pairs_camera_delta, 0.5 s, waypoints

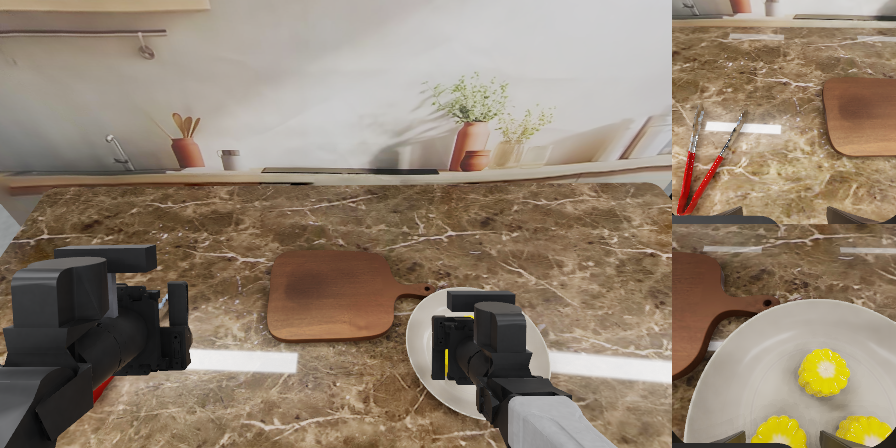R 208 234 694, -1 -5 100, 100 0 1, 64. L -233 156 528, -1 -8 100, 100 -1 1, 73. Camera 706, 0 -68 -73

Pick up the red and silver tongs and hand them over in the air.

R: position x=-69 y=-48 z=-106 rotation rx=-11.0 ry=+4.5 rz=+8.3 grip=+10 | L: position x=-139 y=+91 z=+42 rotation rx=+5.0 ry=-4.5 rz=+4.7
